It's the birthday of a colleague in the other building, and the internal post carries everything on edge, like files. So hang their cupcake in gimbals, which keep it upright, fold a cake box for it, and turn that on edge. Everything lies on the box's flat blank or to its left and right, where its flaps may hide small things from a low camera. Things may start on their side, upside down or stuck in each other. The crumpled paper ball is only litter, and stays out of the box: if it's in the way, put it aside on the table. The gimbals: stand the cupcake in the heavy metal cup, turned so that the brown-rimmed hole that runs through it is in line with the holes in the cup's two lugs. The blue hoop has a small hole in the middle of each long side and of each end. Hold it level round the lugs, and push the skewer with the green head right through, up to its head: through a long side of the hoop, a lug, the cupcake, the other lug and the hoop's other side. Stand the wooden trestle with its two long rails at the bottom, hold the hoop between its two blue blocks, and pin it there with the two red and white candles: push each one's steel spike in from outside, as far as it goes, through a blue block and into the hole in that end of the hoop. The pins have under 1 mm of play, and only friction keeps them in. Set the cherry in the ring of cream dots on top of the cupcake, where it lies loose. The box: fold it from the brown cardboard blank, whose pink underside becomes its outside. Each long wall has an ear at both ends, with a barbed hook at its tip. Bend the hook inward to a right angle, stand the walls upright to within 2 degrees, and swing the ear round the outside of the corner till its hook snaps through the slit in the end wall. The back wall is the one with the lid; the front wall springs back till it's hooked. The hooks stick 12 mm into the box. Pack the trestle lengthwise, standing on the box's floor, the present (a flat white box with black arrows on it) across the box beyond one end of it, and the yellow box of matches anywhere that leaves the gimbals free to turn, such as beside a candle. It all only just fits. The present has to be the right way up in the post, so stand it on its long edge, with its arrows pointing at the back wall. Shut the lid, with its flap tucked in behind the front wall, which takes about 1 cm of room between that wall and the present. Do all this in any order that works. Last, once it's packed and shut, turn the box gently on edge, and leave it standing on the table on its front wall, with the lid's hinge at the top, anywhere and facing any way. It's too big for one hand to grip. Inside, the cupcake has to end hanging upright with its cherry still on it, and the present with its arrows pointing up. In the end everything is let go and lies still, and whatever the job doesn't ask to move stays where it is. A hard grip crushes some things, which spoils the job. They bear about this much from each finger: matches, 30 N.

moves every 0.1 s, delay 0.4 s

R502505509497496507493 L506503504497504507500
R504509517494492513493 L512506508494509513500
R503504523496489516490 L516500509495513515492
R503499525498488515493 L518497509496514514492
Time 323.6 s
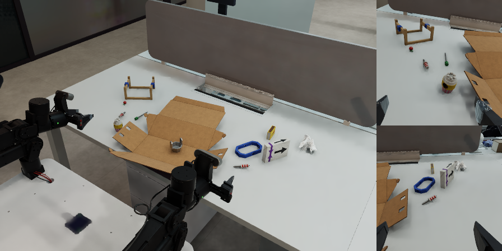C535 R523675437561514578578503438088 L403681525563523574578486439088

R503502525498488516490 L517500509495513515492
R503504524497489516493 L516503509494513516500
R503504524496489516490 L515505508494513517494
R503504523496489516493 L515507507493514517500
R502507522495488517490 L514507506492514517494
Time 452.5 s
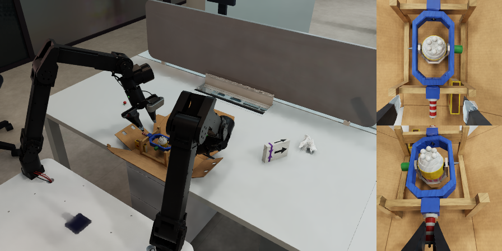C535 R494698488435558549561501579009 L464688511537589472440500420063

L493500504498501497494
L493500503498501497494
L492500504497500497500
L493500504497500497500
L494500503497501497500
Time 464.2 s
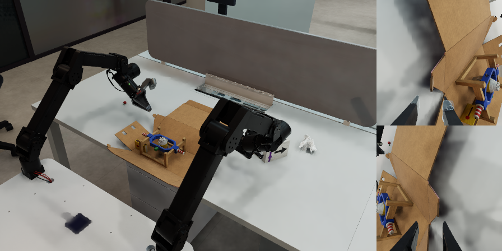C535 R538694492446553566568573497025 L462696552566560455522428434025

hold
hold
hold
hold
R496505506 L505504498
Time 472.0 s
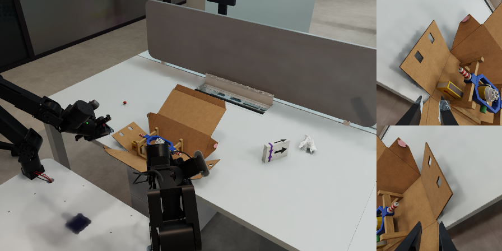C535 R500691450541557571533563430019 L429690505558558557577438485019

R494508493500499504500 L496506494497500497500
R494507494500499504500 L497506495497500497500
R496506494501500503500 L497506495497500497500
R497506493501500503500 L497506494497500498500
R498505494 L497505495498500498500
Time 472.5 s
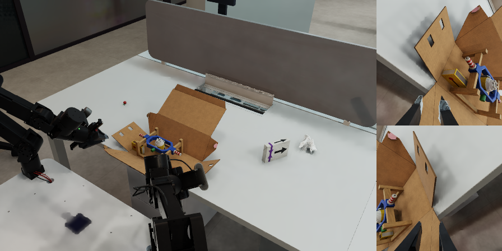C535 R497694445535557574525571434019 L425694501562558553572431491019

R499504496 L498504497
R500503497 L499503499
R501502498
R501502498 L500502499
R500502499 L500502499
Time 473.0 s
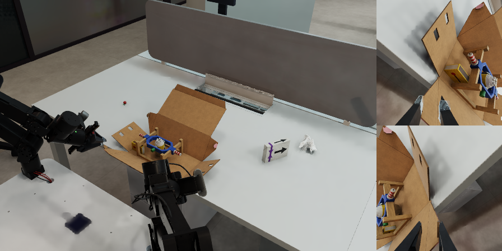C535 R495696443532557576521574436019 L424696499565556551568427494019

R500502499
hold
hold
hold
hold
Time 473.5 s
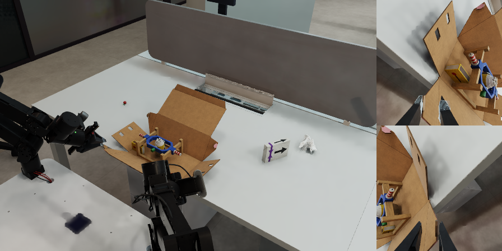C535 R495696442532557576521574436019 L424696499565556551568427494019

R500503502 L503505500501500499500
R500507505501500499500 L505511500502499498500
R499509508 L507512501503499497500
R499507509504500499500 L508510502503498496500
R499501507504500499500 L506503502502499496500
R500497505503500500500 L504498501501499497500
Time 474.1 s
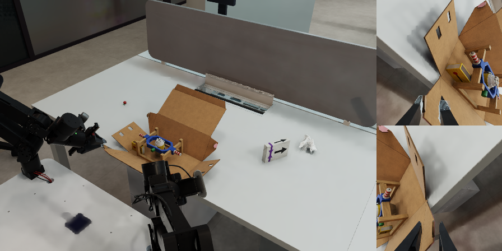C535 R495697442532558575522572434019 L424698499565556551568427493019

R500497503 L502498501
R499498502501500500481 L500499501500500500481
R499499502501500500481 L500498501500500500481
R500498502501500500492 L500500500500500500494
R500498501
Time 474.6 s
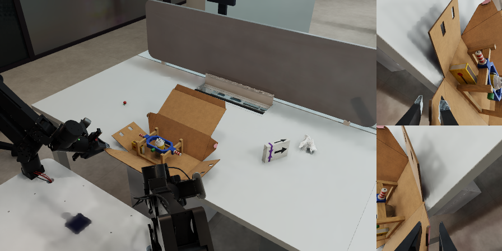C535 R495700444533556576523573436019 L426702499566553554566426492019

hold
hold
hold
hold
R500498501496497495497 L501499501504503506498
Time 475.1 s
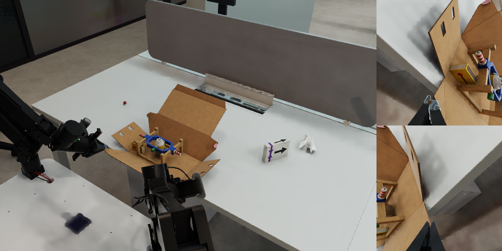C535 R495700445533556576524573436003 L426702499566553554566426492003

R501498502492494490497 L501498501508506512498
R500498502489492486497 L502498500510509515498
R499499501488490485498 L502498499511509516498
R499499500487490485498 L502499499511509516498
R499500500487490485498 L501499499511509516498
R499500500487490485498 L501499500511509516498
R499500500487490485498 L501499499511509516498
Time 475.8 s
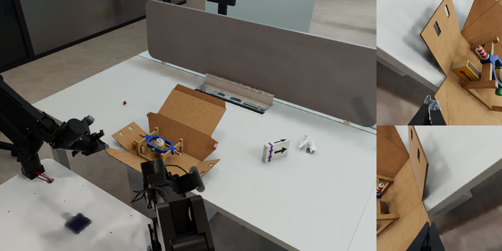C535 R495699446535559573536563432002 L427701499562556554575436480003

R499500500487489485498 L501499499510509516498
R498500500487489485498 L501499499510509516498
R498501500487489485498 L501499499510509516498
R498501500487490486498 L501499499511509516498
R498501500487490486498 L501500499510510517498
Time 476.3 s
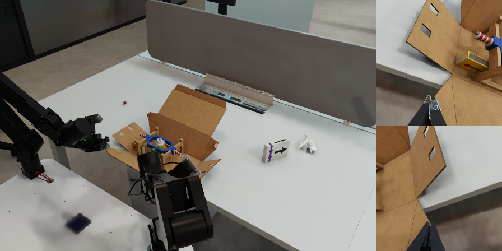C535 R494699447539564567559539429002 L428700499555562556583462460003

R498501500486490486498 L501501499510510517498
R498501499486489486498 L500502499510510517498
R498501499487489486498 L499503498510510517498
R498502499486489486498 L498504498510510518498
R498502499486489486498 L497505498510510519498
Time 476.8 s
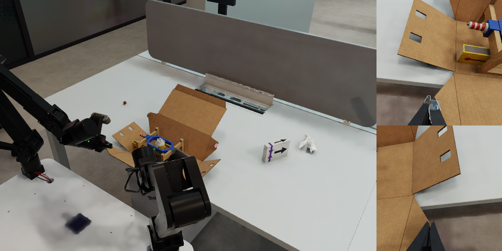C535 R494698448544566560575510435002 L429699499549564559582490444003

R498502498486489486498 L497506498509510519498
R498503498486489486498 L496507498509510519498
R499503497490493491498 L495507498505507514498
R499503496494496496498 L494507498502504508498
R499503496496498499514 L494507498500502505514
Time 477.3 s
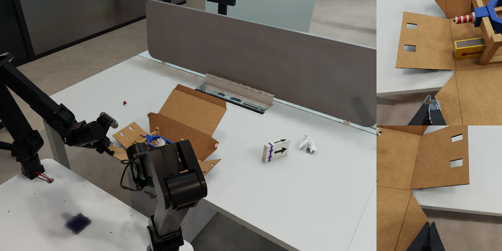C535 R493698449550567555583481448002 L431697499543564564572519433003

R499503496496498499510 L494507498499501505510
R500503497497499500506 L495506499499501504506
R500503497497499500500 L497503499
R499502498 L498502499
R500501498
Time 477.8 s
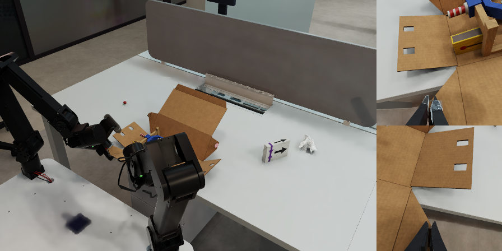C535 R493698449553566554584469455009 L431698499540564566564532431009

hold
hold
hold
hold
hold
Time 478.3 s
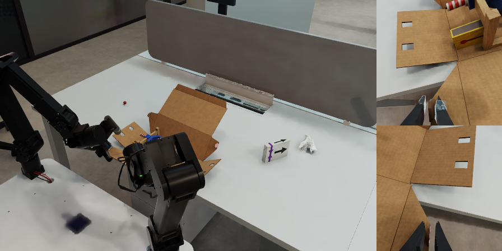C535 R493698448552567552584468457012 L430699498538565565563533430013

hold
R494490492498501503500 L495485493497500498500
R488479485495502506500 L489470485493499496500
R497484489492505511513 L493468497488499493514
R509496495488506514513 L497477514483498493514
R513502502487505516508 L503486522482500492508
R511502506488503517500 L507490520481502491500
R511502506490503518500 L509493519481503490500
R512502506491502519500 L510493519481503490500
